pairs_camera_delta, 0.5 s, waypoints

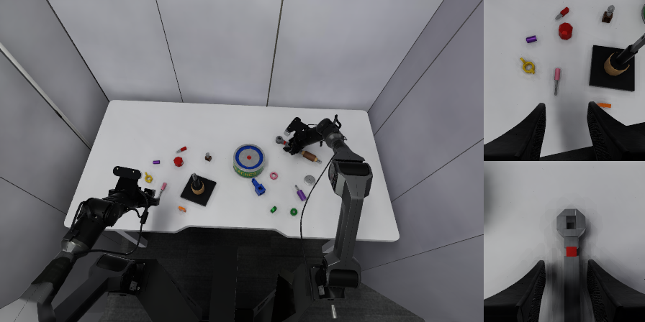R 199 -66 1099, -45 20 87, 56 -69 46, 37. L -300 97 814, 10 -8 99, 98 18 -8, 37. Camera 936, 2 -49 -87

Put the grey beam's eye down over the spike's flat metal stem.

R: position x=-1 y=-3 z=+3 rotation rx=+1.5 ry=+0.7 rz=+0.2 grip=+1 | L: position x=+0 y=+0 z=+0 rotation rx=-0.1 ry=+0.0 rz=-0.1 grip=+1
